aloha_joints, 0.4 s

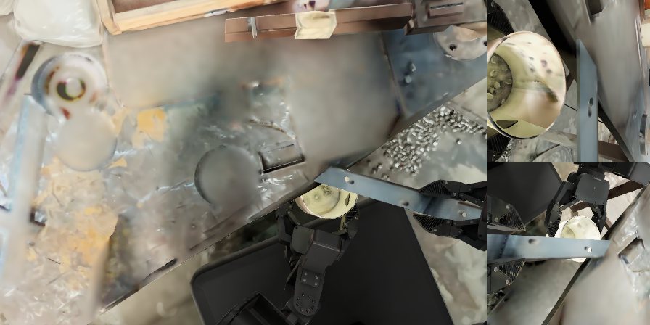R joints 62 -31 2 -135 13 23 28, 129 -165 13, 34 48 -81, 82 -58 0, 36. L joints 3 23 -73 -68 16 -21 27, 209 -40 -100, 70 -53 -47, -61 -79 -1, 94. Camera 208 134 861, 9 -6 -99, -34 -94 2
[0.055, 0.408, -1.274, -1.188, 0.284, -0.373, 0.477, 0.87, 1.088, -0.549, 0.044, -2.353, 0.235, 0.396, 0.491, 0.33]

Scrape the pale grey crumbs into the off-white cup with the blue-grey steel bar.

[0.055, 0.408, -1.274, -1.190, 0.286, -0.373, 0.477, 0.48, 1.092, -0.549, 0.043, -2.362, 0.234, 0.392, 0.492, 0.00]
